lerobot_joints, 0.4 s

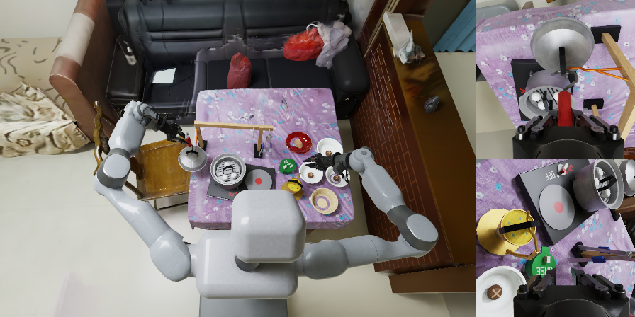R joints 46 8 -93 92 -3 41 -37, 501 -317 232, 32 56 -77, 52 57 63, 26. L joints -54 -49 113 -54 110 18 -79, 581 276 319, -3 -58 -81, 99 -10 3, 22. Camera -101 24 1463, 46 0 -89, 0 -100 0
{"right_j1.pos": 46.3, "right_j2.pos": 8.3, "right_j3.pos": -92.9, "right_j4.pos": 92.1, "right_j5.pos": -3.1, "right_j6.pos": 41.1, "right_j7.pos": -36.9, "right_grip.pos": 29, "left_j1.pos": -53.6, "left_j2.pos": -49.2, "left_j3.pos": 113.1, "left_j4.pos": -54.0, "left_j5.pos": 110.3, "left_j6.pos": 17.6, "left_j7.pos": -78.9, "left_grip.pos": 24}

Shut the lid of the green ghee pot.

{"right_j1.pos": 46.3, "right_j2.pos": 8.3, "right_j3.pos": -92.9, "right_j4.pos": 92.1, "right_j5.pos": -3.1, "right_j6.pos": 41.1, "right_j7.pos": -36.9, "right_grip.pos": 29, "left_j1.pos": -56.6, "left_j2.pos": -46.6, "left_j3.pos": 114.4, "left_j4.pos": -59.5, "left_j5.pos": 111.9, "left_j6.pos": 16.7, "left_j7.pos": -77.1, "left_grip.pos": 0}
